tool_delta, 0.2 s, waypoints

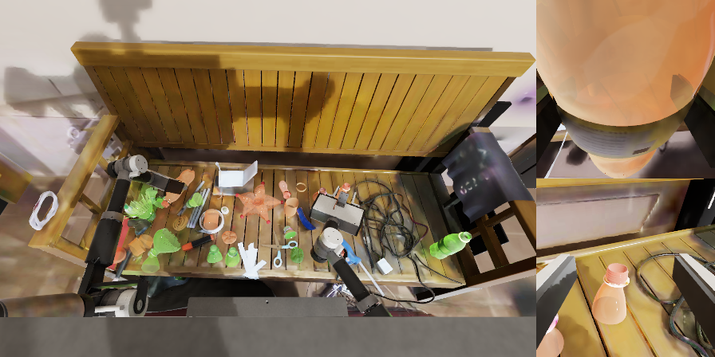R 272 773 440, 45 34 82, 89 -8 -46, 50. L -346 851 514, 26 90 36, -90 9 42, 48. Base. Head 0 57. Camera 924, 0 84 54, 100 0 0

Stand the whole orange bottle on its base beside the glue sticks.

R500500500500500500499 L491502487492513521494 B500500500
